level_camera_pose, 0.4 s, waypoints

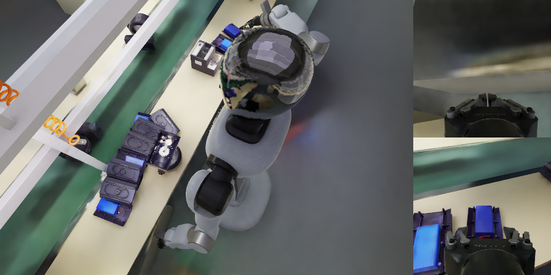R 239 1037 1168, -50 68 53, 73 0 68, 70. L -310 1531 -136, -45 88 -14, 31 31 90, 4. Camera 1911, 0 93 35, 100 0 0
R560759542450568553573500568070 L422883216455588486531531590004

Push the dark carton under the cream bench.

R560759542450568554573500569071 L431876216452587488531530590036
